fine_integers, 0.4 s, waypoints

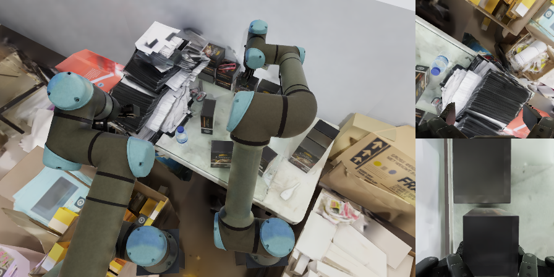R 751 -233 133, 0 0 -100, -83 56 0, 60. L 370 279 409, 46 2 -89, -1 100 2, 87. Camera -103 23 1041, 50 -3 -86, -6 -100 0
75093,-23336,13277,-14668,27732,-21,6010,37010,27876,40869,-23,26686,229,8725

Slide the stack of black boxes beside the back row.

75236,-23885,13232,-14680,27732,-11,5988,37011,27876,40870,-23,26686,229,8728
